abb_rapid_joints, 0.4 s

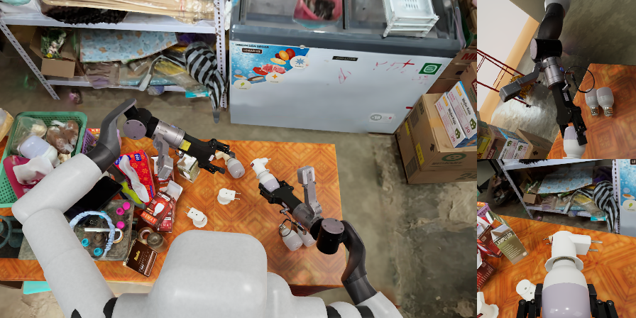R joints -17 40 -11 -121 52 26 1, 410 -116 156, 71 58 -39, 48 -81 -33, 50. L joints -79 40 90 -74 -34 -51 -56, 424 19 281, -23 -88 -41, -47 47 -75, 54. Camera -26 -31 1240, 43 1 -90, 3 -100 0
T_ROB_R: MoveAbsJ [-17.4,39.7,-11.2,-121.0,51.5,26.1,1.1], vmax, fine, tool0;
T_ROB_R: g_MoveTo 50.1;
T_ROB_L: MoveAbsJ [-79.1,40.4,89.6,-74.0,-33.9,-50.5,-56.3], vmax, fine, tool0;
T_ROB_L: g_MoveTo 53.6;

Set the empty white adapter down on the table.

T_ROB_R: MoveAbsJ [-20.9,48.8,-2.8,-118.5,60.2,24.3,22.5], vmax, fine, tool0;
T_ROB_R: g_MoveTo 8.6;
T_ROB_L: MoveAbsJ [-77.5,38.7,89.4,-73.2,-31.6,-50.3,-54.2], vmax, fine, tool0;
